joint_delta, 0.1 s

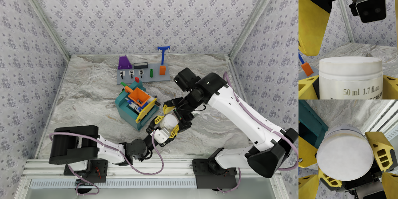R joints 38 78 79 -81 -29 104, 150 -88 233, -17 47 -87, -91 -42 -5, 71. L joints -84 99 28 74 -39 17, 154 -80 185, 72 -69 3, -67 -70 -25, 62. Camera -112 -3 855, 50 1 -86, 0 -100 -1

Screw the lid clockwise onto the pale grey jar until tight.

R500499500500538509505 L500498501502505494495
